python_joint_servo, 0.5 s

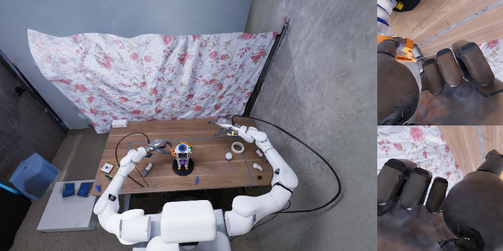R joints 8 -75 -65 -87 -23 36 -1, 657 -230 329, 41 30 -86, -77 -39 -50, 89, tips -57 -105 237, -61 -211 242, -20 -140 138, -1 -142 133, 16 -149 128. L joints 34 51 28 -92 13 -22 -25, 566 107 183, -8 -48 -87, 98 -20 2, 11, tips -79 152 210, -80 176 215, -43 152 124, -25 150 119, -8 162 111. Camera -118 13 1284, 65 -4 -76, -6 -100 1
right.servo_j([0.136, -1.305, -1.142, -1.524, -0.397, 0.626, -0.019])
right.gripper.move(0.089)
right.move_thumb(-0.057, -0.105, 0.237)
right.move_index(-0.061, -0.211, 0.242)
right.move_middle(-0.020, -0.140, 0.138)
right.move_ring(-0.001, -0.142, 0.133)
right.move_little(0.016, -0.149, 0.128)
left.servo_j([0.594, 0.882, 0.485, -1.610, 0.233, -0.379, -0.430])
left.gripper.move(0.011)
left.move_thumb(-0.079, 0.152, 0.210)
left.move_index(-0.080, 0.176, 0.215)
left.move_middle(-0.043, 0.152, 0.124)
left.move_ring(-0.025, 0.150, 0.119)
left.move_little(-0.008, 0.162, 0.111)

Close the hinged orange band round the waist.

right.gripper.move(0.092)
right.move_thumb(-0.057, -0.106, 0.237)
right.move_index(-0.061, -0.210, 0.242)
left.servo_j([0.621, 0.895, 0.481, -1.669, 0.235, -0.332, -0.417])
left.gripper.move(0.000)
left.move_thumb(-0.080, 0.151, 0.210)
